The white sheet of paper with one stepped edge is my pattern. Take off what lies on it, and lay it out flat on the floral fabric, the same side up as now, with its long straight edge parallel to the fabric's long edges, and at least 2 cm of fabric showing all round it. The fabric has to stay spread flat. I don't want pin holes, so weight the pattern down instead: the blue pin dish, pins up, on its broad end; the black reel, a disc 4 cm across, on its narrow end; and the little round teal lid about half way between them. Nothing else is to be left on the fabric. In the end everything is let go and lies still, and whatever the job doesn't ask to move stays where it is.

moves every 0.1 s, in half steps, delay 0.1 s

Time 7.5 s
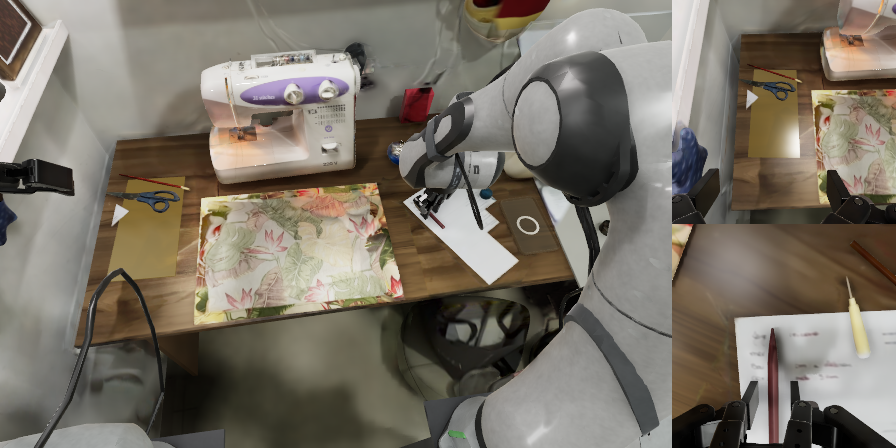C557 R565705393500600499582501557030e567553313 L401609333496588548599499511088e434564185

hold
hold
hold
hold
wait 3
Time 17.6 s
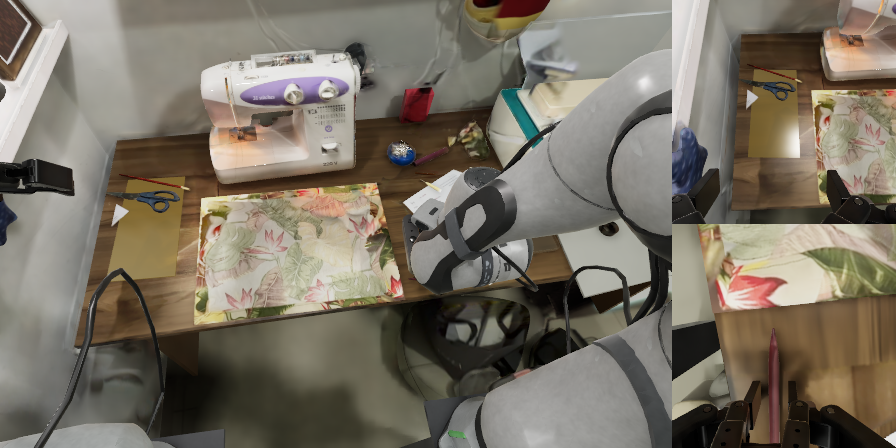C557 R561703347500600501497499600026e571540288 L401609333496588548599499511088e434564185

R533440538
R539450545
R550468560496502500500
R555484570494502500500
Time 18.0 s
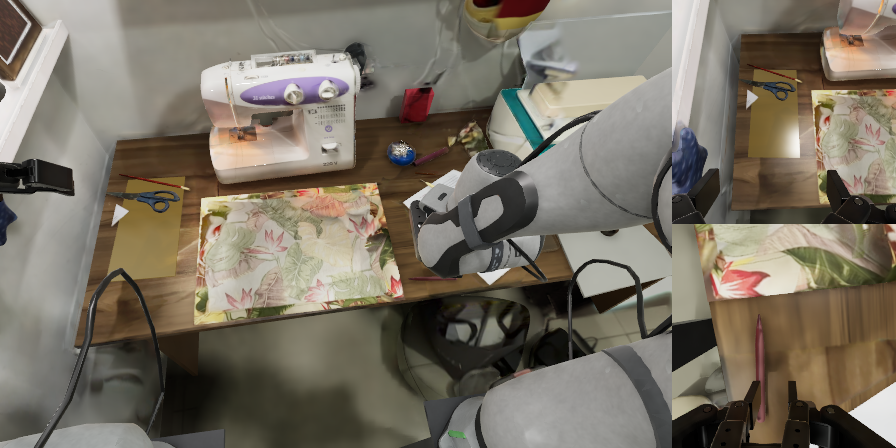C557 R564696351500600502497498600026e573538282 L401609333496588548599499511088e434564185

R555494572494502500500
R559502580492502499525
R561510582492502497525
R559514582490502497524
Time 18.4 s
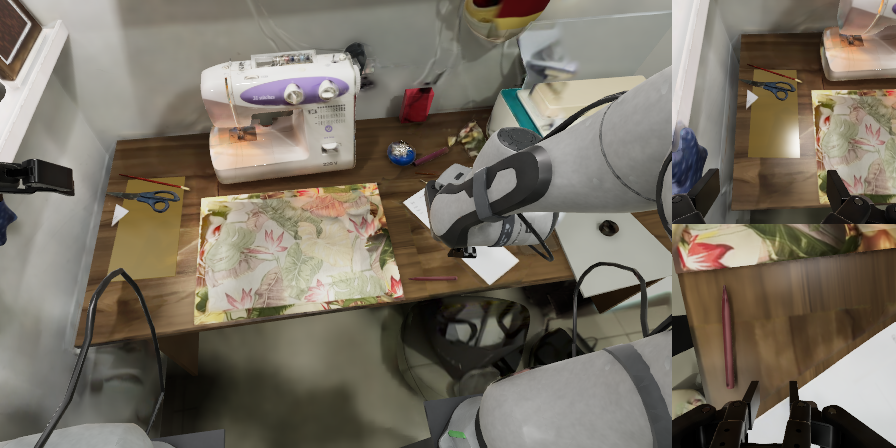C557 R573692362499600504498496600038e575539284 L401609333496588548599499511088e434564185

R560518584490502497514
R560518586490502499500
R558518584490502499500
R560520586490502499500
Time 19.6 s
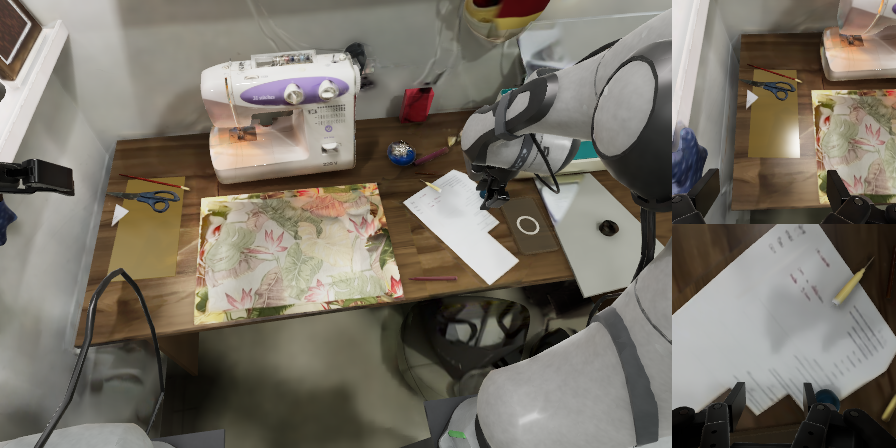C557 R596689395500600504502496600053e579547304 L401609333496588548599499511088e434564185

R542526557492500499500
R531524542490500499500
R526524534490500499500
R522522530490500499500
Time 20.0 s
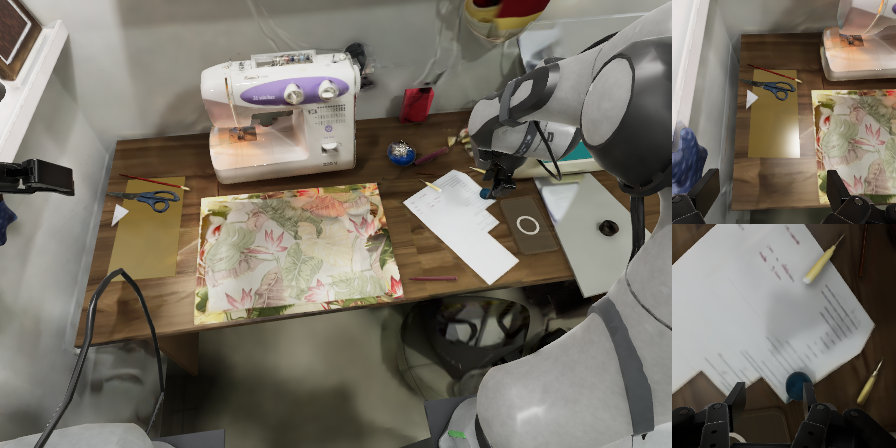C557 R601690403500600503502497600053e580550310 L401609333496588548599499511088e434564185

R522522526492500499500
R522522524492500499500
R523524522492502499500
R521524519492502499500
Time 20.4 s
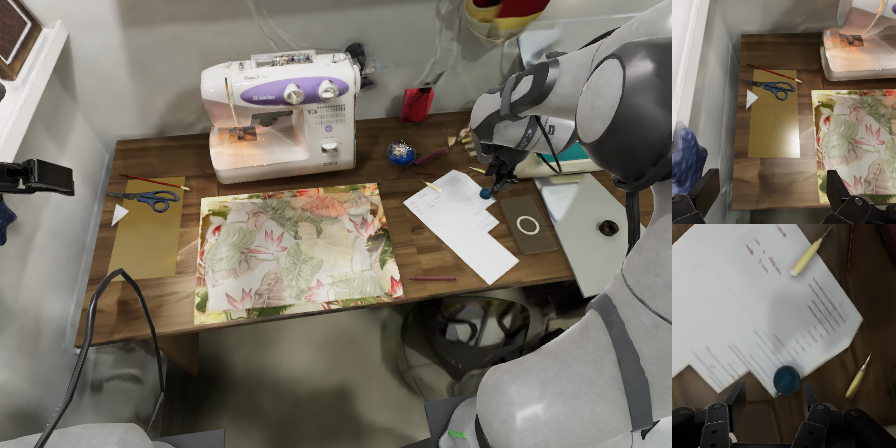C557 R603689405500600503502497600053e581552312 L401609333496588548599499511088e434564185

R521524519492500499500
R517524515492500499500
R513524511492500499500
R510524507492500499500
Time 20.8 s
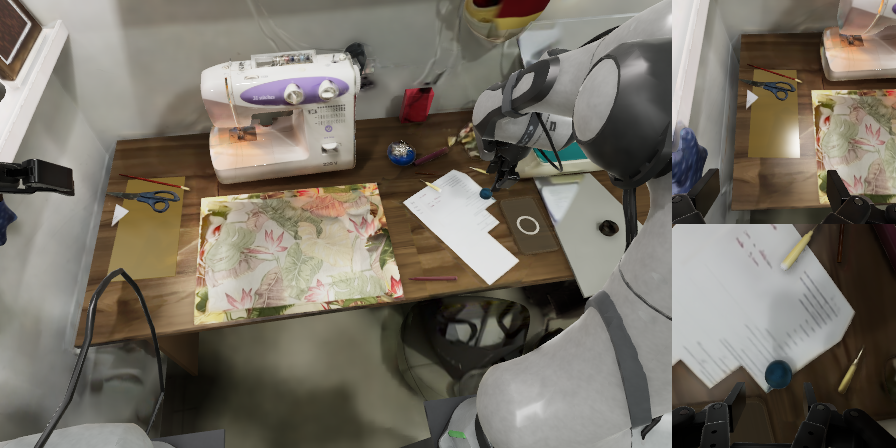C557 R604689408500600504502496600053e581553313 L401609333496588548599499511088e434564185

R508522503492500501500
R508522503492500501500
R508522503492500499500
R508520503492500499500
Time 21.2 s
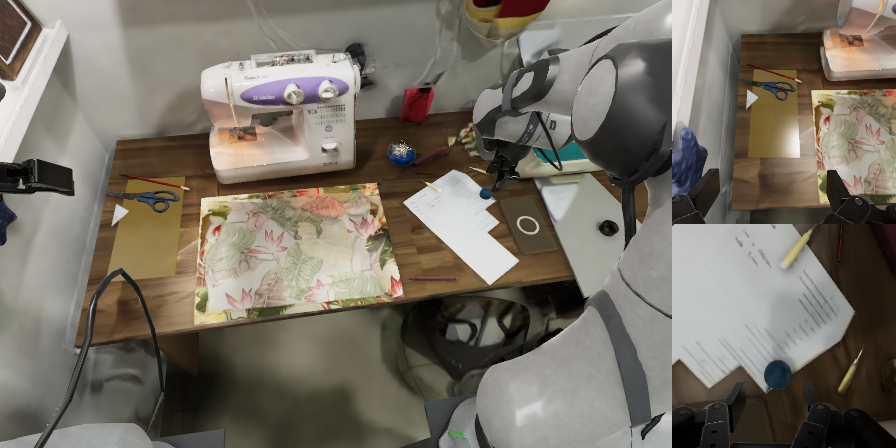C557 R605690408500600502502498600053e581554314 L401609333496588548599499511088e434564185

R508516505
R506510502
R502502502
hold
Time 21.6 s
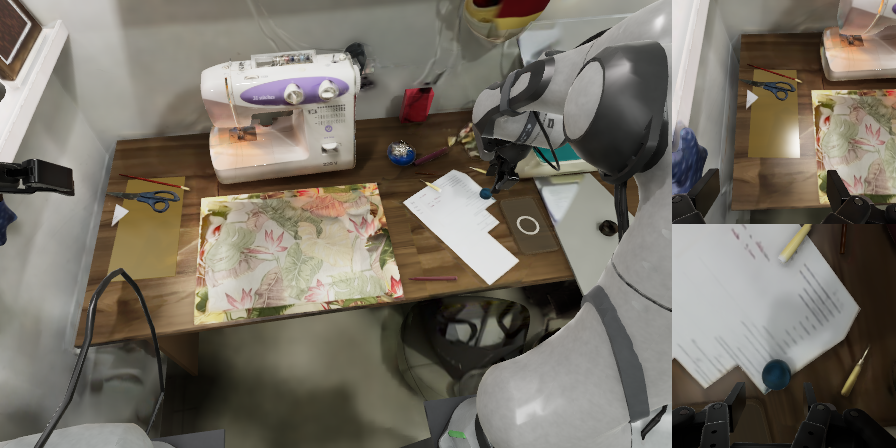C557 R606693409500600499502501600053e581556317 L401609333496588548599499511088e434564185

R498494498
R498494496
R498494496
R498496496
R498496496
R498496494
R500496494
R500496494
R500496494
R498496494
R498498494
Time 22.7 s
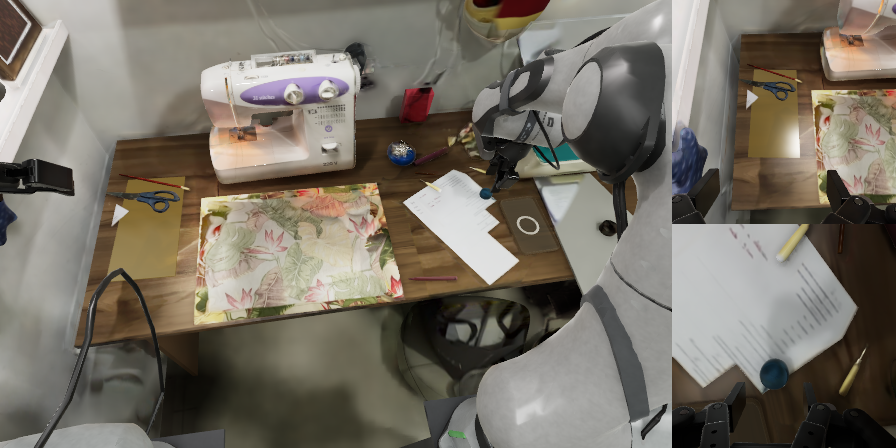C557 R606693409500600499502501600053e581556317 L401609333496588548599499511088e434564185

R498498494
R500500494
hold
hold
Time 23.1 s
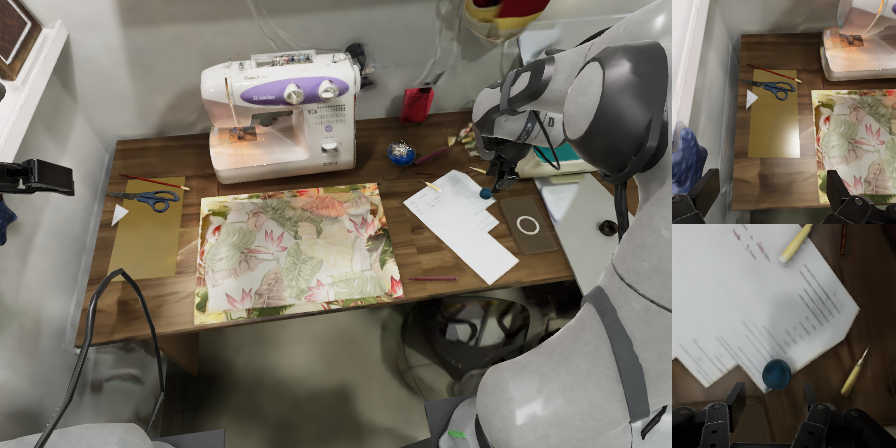C557 R605692408500600499502501600053e581555316 L401609333496588548599499511088e434564185

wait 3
R500516504
R500532502
R500532504
R501540508
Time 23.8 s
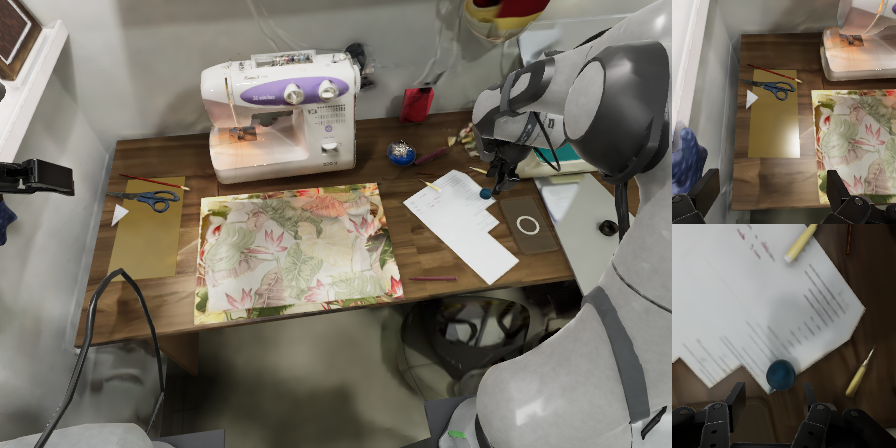C557 R605693407500600498502502600053e581555316 L401609333496588548599499511088e434564185

R501544514
R501548516
R501546516
R499538518
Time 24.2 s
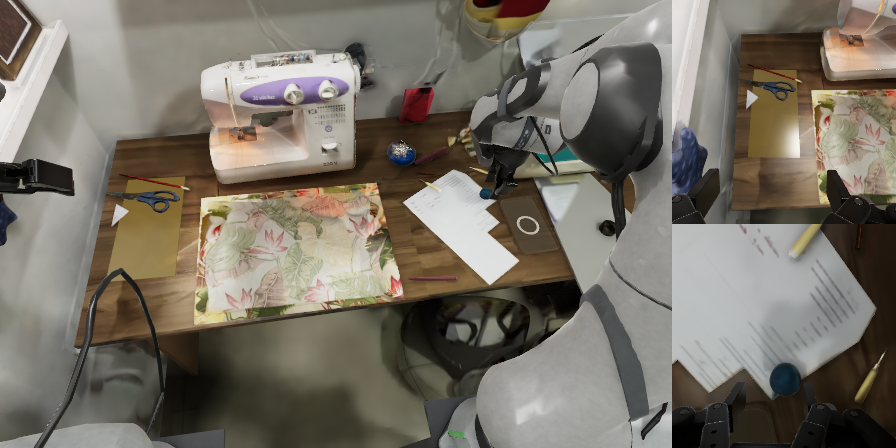C557 R606697406500600497502503600053e581557318 L401609333496588548599499511088e434564185

R499534518
R499534520
R499534520
R497538520
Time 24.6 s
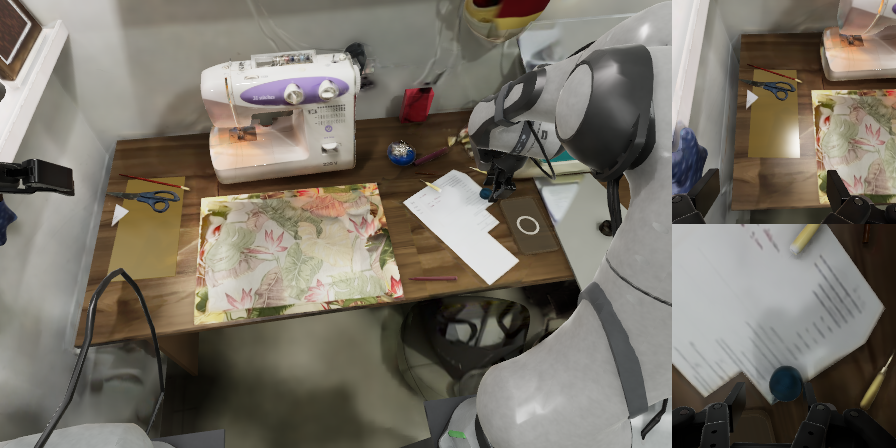C557 R606699406501600497502503600053e581558319 L401609333496588548599499511088e434564185

R497534520
R497528520
R499522520
R499518522506502502500
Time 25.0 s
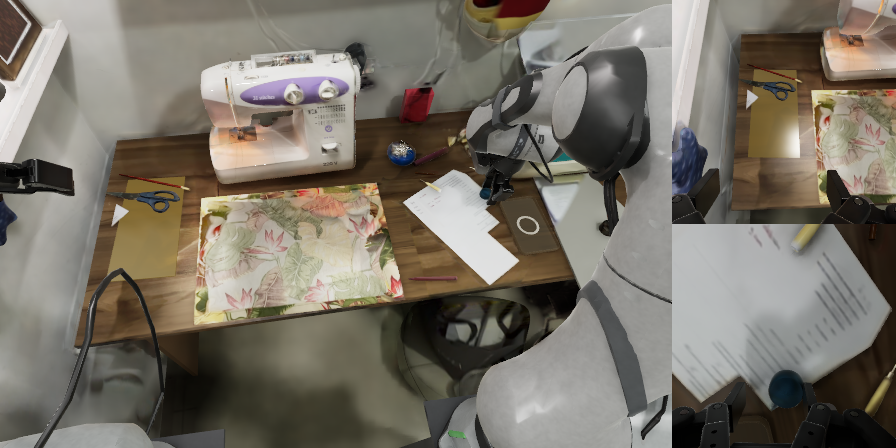C557 R606702406501600498502502600053e582559321 L401609333496588548599499511088e434564185

R499516518
R499512516
R501506512
R501502508
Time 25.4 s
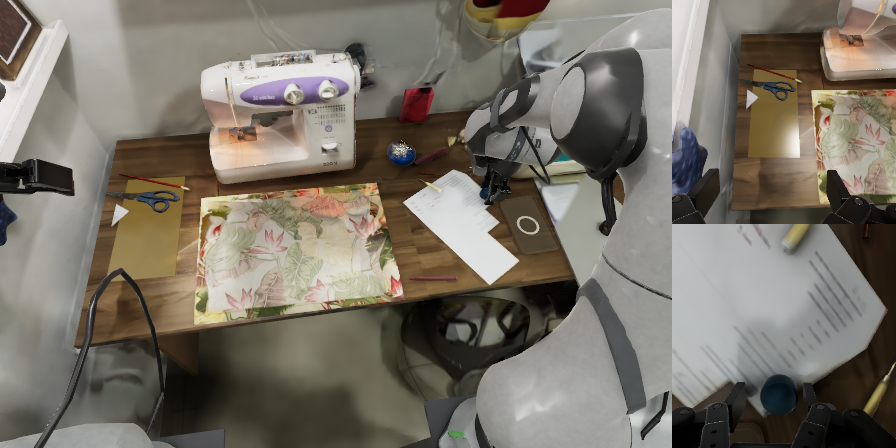C557 R605704407500600499502501600053e582560322 L401609333496588548599499511088e434564185

R500498504
hold
hold
hold
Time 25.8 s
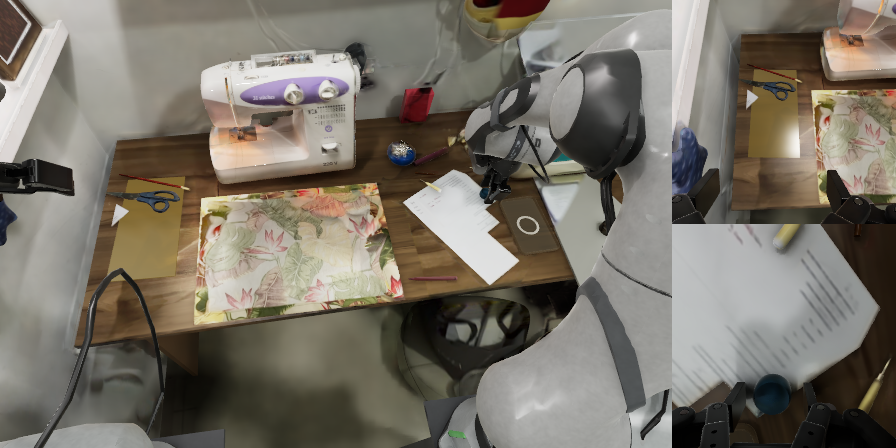C557 R605704408500600500503500600053e582561322 L401609333496588548599499511088e434564185

hold
hold
hold
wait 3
R500498496498500500460
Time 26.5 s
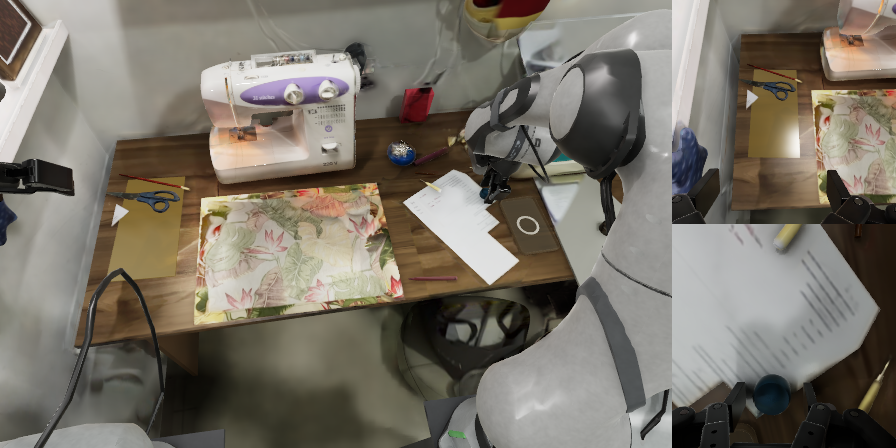C557 R605704409500600500502500600053e582561322 L401609333496588548599499511088e434564185

R500498496498500500460
R500498496498500500460
R500498496498500500461
R500498496498500500469
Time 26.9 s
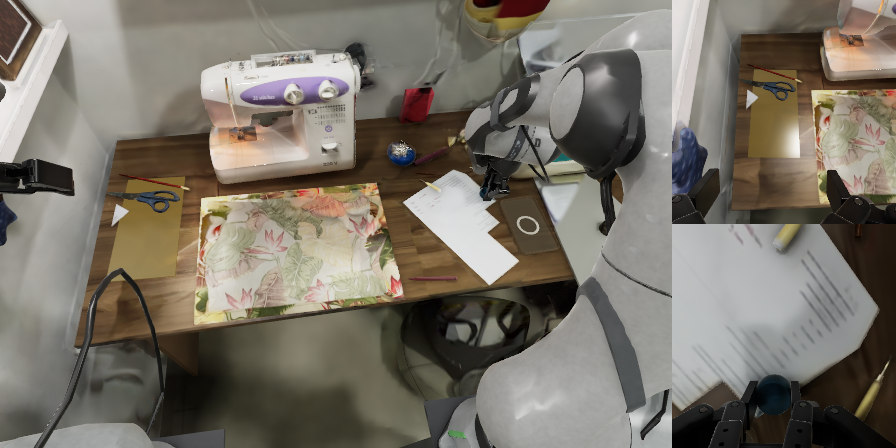C557 R605704409500600500502500600031e582561322 L401609333496588548599499511088e434564185

R500498496498500500469
R500498496498500500469
hold
hold
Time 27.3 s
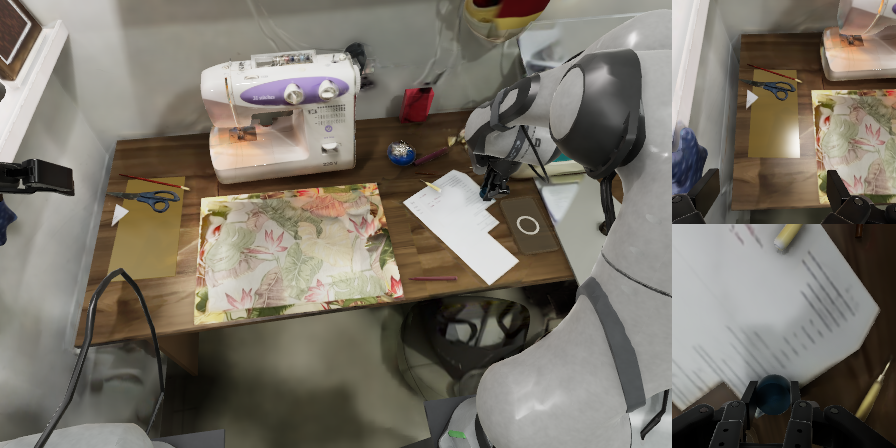C557 R605704408500600500502500600031e582561322 L401609333496588548599499511088e434564185

hold
hold
R500476502
R502452502
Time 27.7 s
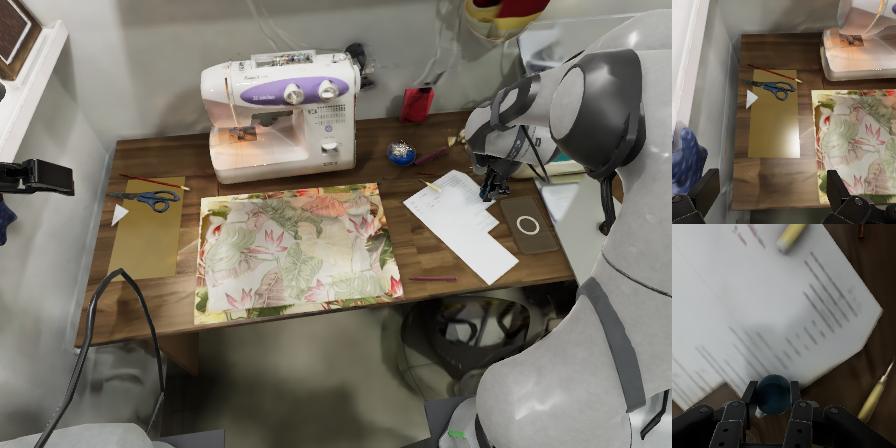C557 R605704408499600499503501600031e582560321 L401609333496588548599499511088e434564185

R483440485
R462436465502502498490
R459450457
R446470438
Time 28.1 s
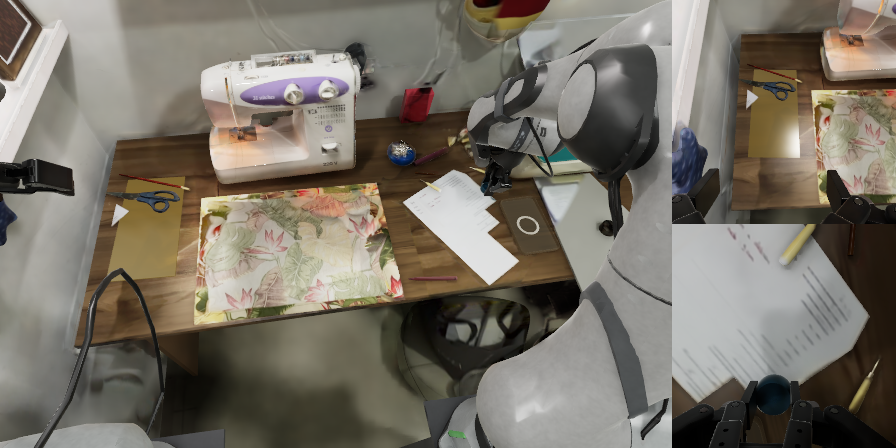C557 R602696407498600499502501600031e581556317 L401609333496588548599499511088e434564185

R439486428500506496490
R439494426500506496490
R437496426504508494490
R437496428506508494490
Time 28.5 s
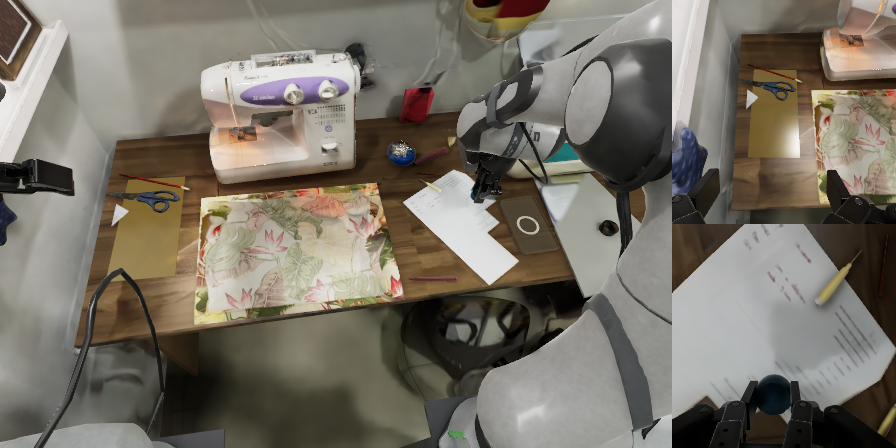C557 R592695397498600496503504600031e578551311 L401609333496588548599499511088e434564185

R438496432508508495490
R436494432508506497490
R434492433508506497490
R436492436508506497490
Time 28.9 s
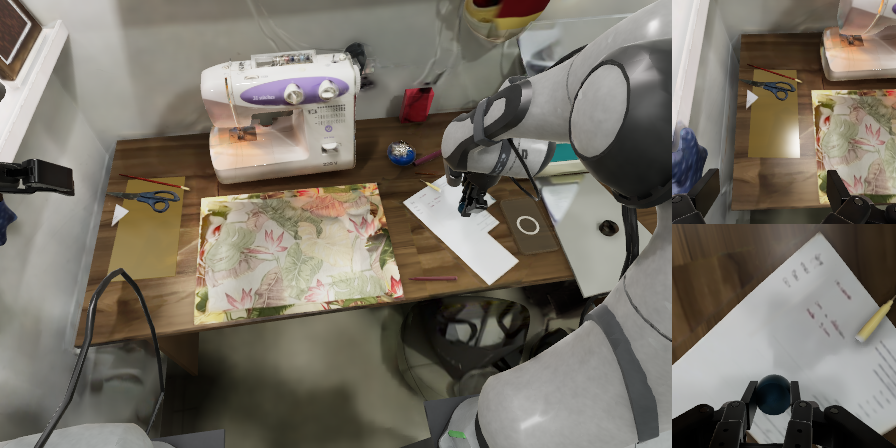C557 R582695387498600496506504600031e575547305 L401609333496588548599499511088e434564185

R434492435508506497490
R432492435510506497490
R436492440510506497490
R434492437510508497490
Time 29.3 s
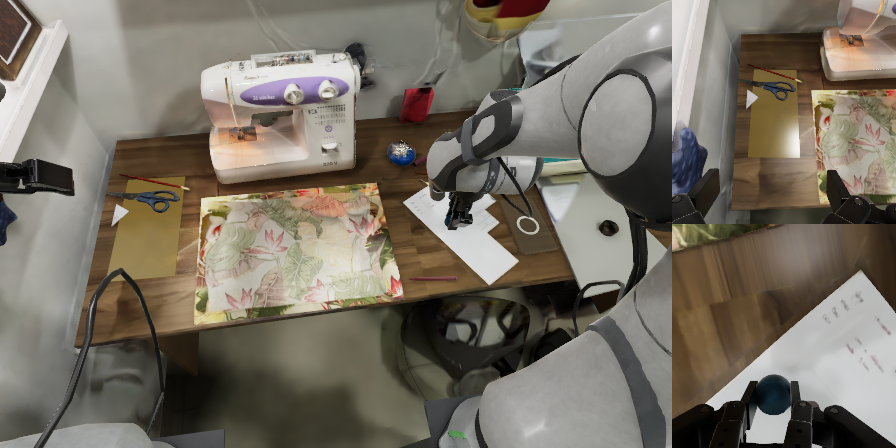C557 R573696377499600496507505600031e573544299 L401609333496588548599499511088e434564185

R432490437510508497490
R434490439510506499490
R432490439510506499490
R430490439510506499490
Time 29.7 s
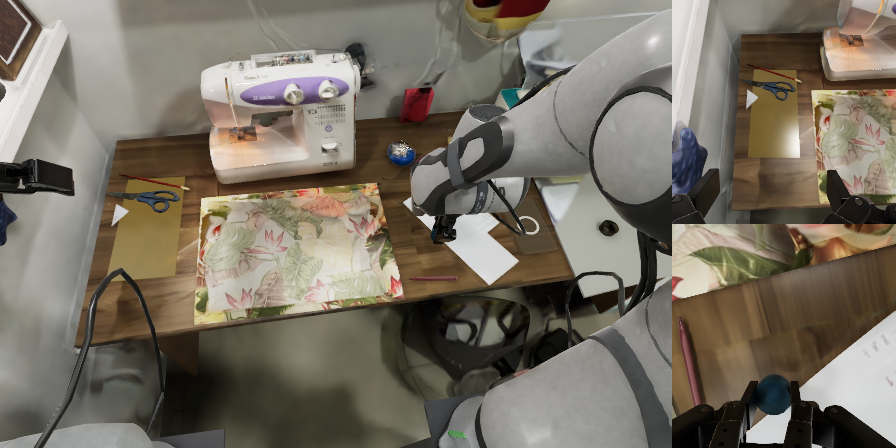C557 R564696369500600495509505599031e571542294 L401609333496588548599499511088e434564185

R434490443510506499490
R432492441510506499490
R430492441510508499490
R434492443510508501490
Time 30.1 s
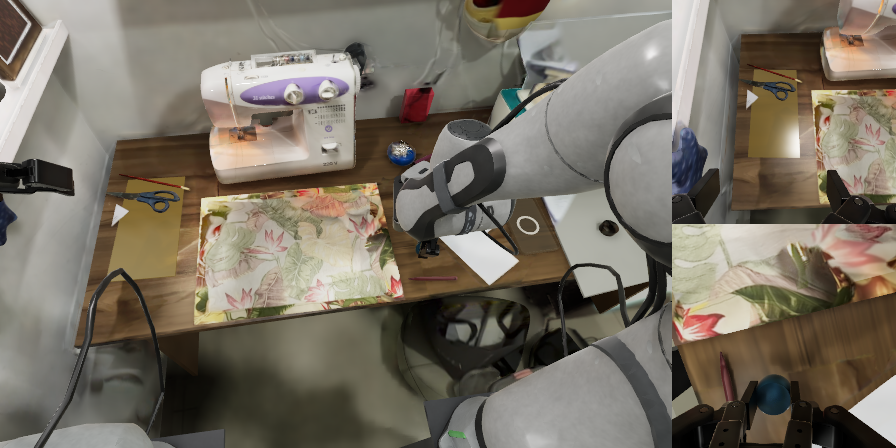C557 R553696358500600495512505599031e569540288 L401609333496588548599499511088e434564185

R430490443510506501490
R430490443510506501490
R432490445512508501490
R450490463512506501490
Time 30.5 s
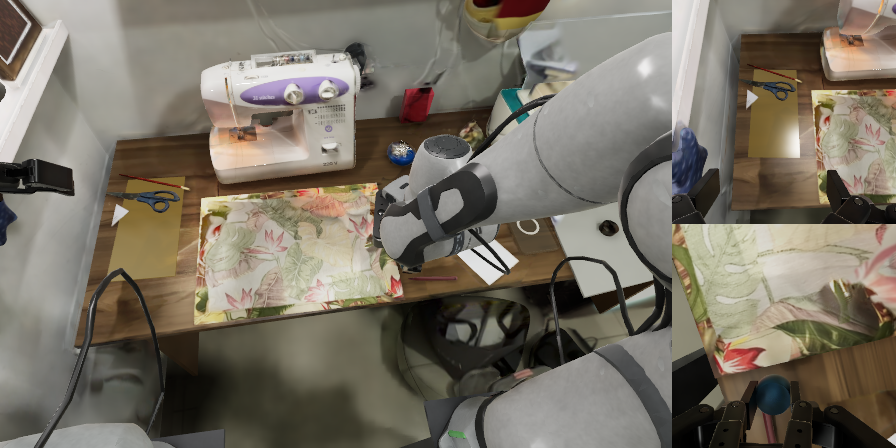C557 R543696348501600495513505599031e568539284 L401609333496588548599499511088e434564185

R460502471510506503490
R469510480510506503490
R469518484510506503490
R469520486510504503490
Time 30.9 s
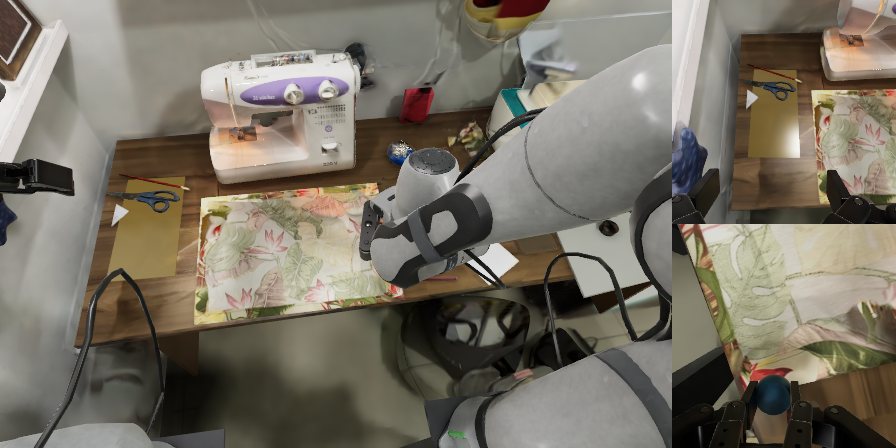C557 R538696343501600496515504599031e567539282 L401609333496588548599499511088e434564185

R473518490508504503490
R478522499508504503490
R484522505508504503490
R485526507508502503490
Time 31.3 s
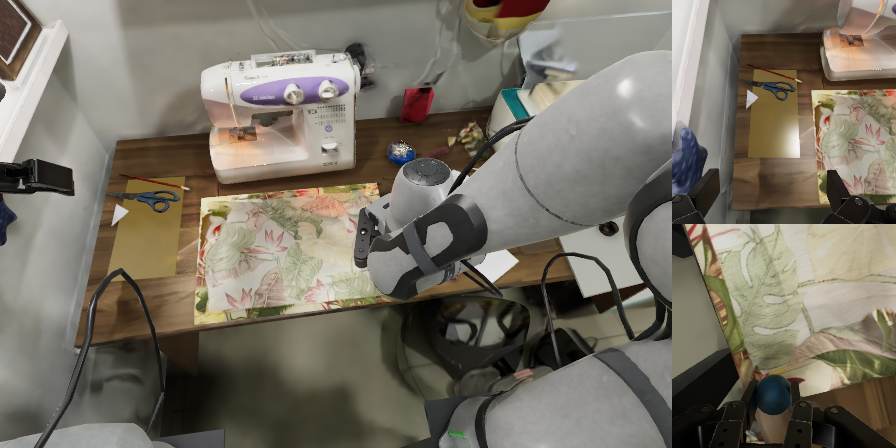C557 R537698341501600497516503599031e566539283 L401609333496588548599499511088e434564185

R487528507506502502490
R487528507506502502490
R487526509506502502490
R487520511506502502490
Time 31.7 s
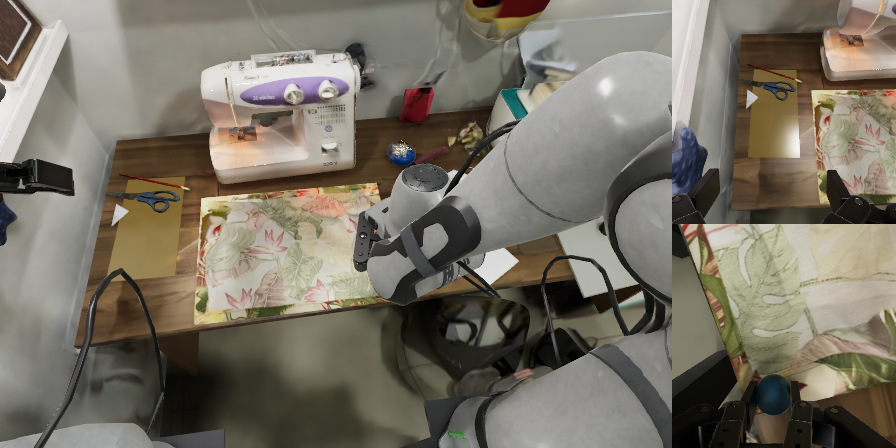C557 R537701341501600497515503599031e565540285 L401609333496588548599499511088e434564185

R487514511508502503490
R487508513508502503490
R487506515508502503490
R487504513508502503490
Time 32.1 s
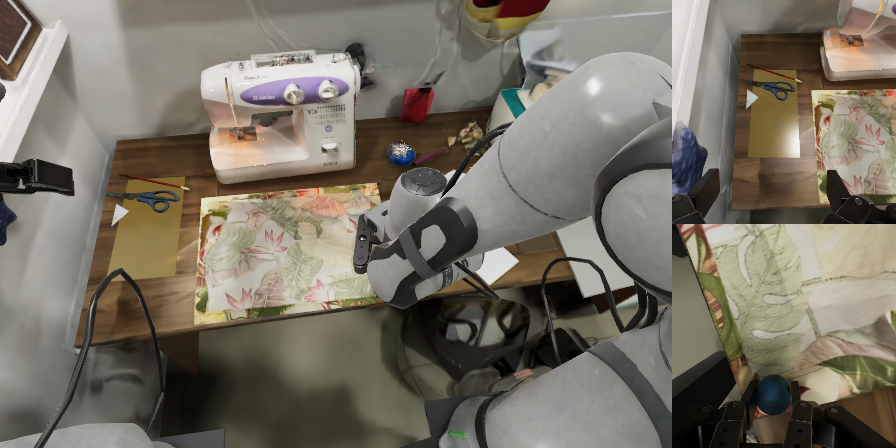C557 R536702340501600497515503599031e564540287 L401609333496588548599499511088e434564185

R487504513506502502490
R489506509
R494504506
R494504504
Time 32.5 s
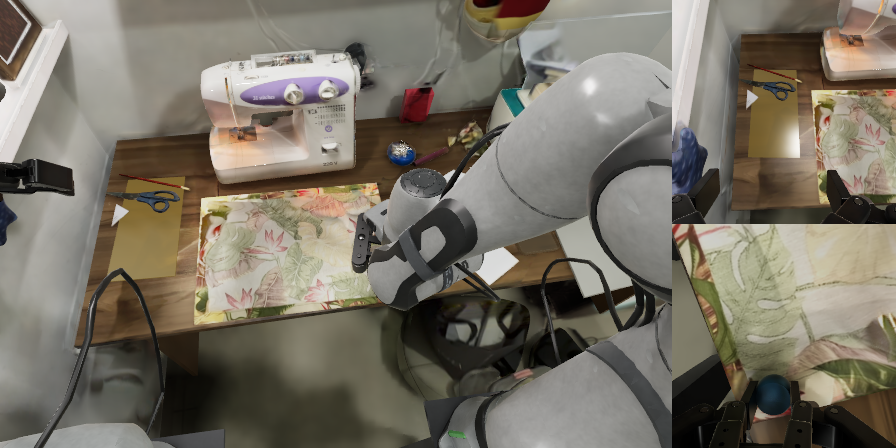C557 R536703342500600499516501599031e564541288 L401609333496588548599499511088e434564185

R496502502
hold
hold
hold
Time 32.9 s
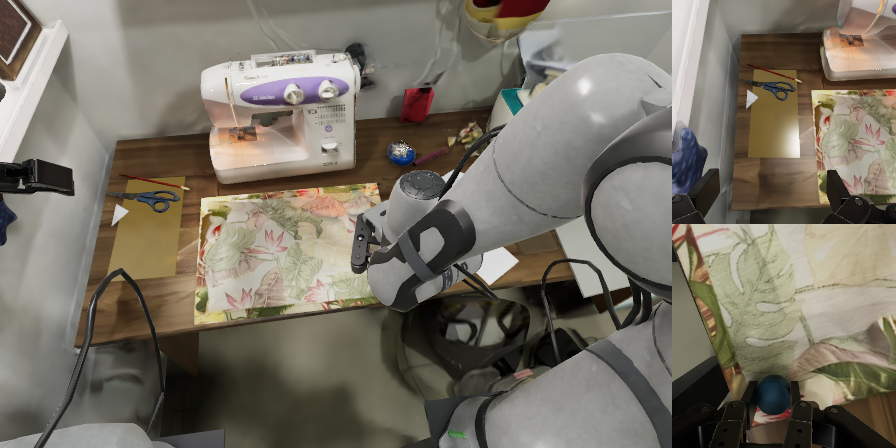C557 R535703342500600500516500599031e564541289 L401609333496588548599499511088e434564185

hold
hold
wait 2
R502498500500500500518
R502498500500500500518
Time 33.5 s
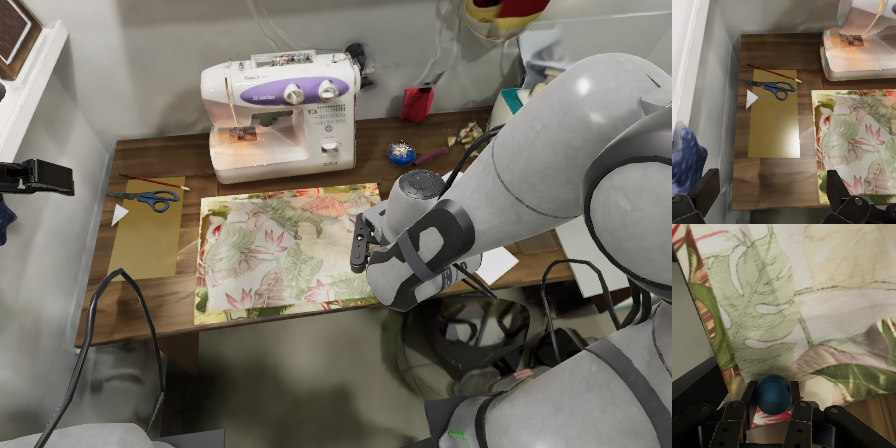C557 R535703342500600500516500599031e564541289 L401609333496588548599499511088e434564185

R502498500500500500518
R502498500500500500510
hold
hold
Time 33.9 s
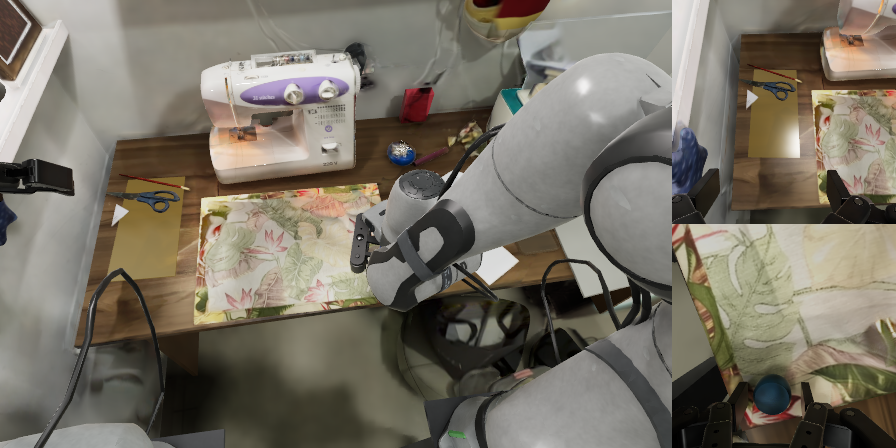C557 R535703342500600500516500599049e564541289 L401609333496588548599499511088e434564185

hold
hold
hold
hold
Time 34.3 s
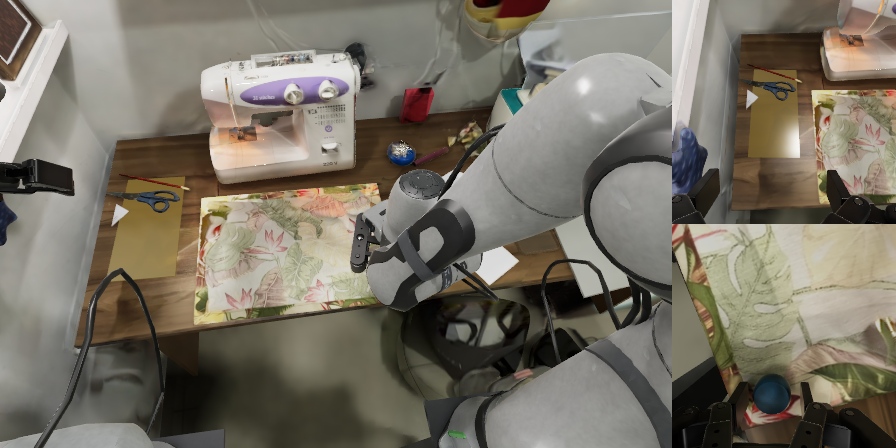C557 R535703342500600500516500599048e564541289 L401609333496588548599499511088e434564185

hold
hold
R500474500
R500450500
R514438523500506500500
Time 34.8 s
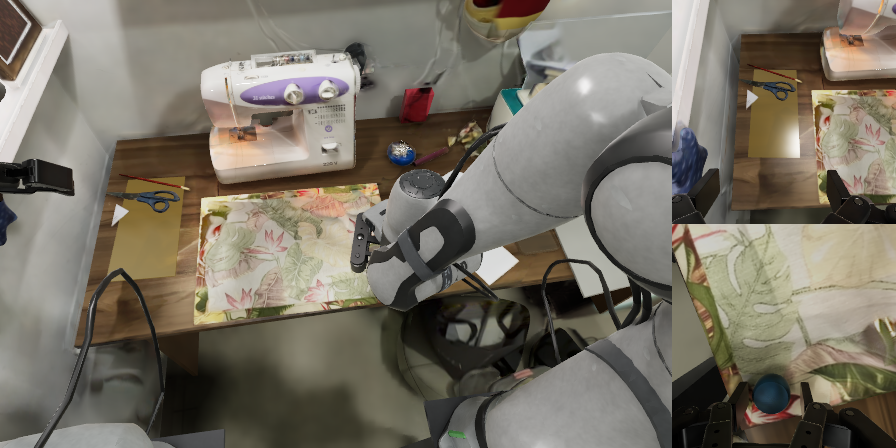C557 R535702342500600500516500599048e564541288 L401609333496588548599499511088e434564185

R527434546500510500500
R533444552500510500500
R540464563500512500500
R543482569498514500500
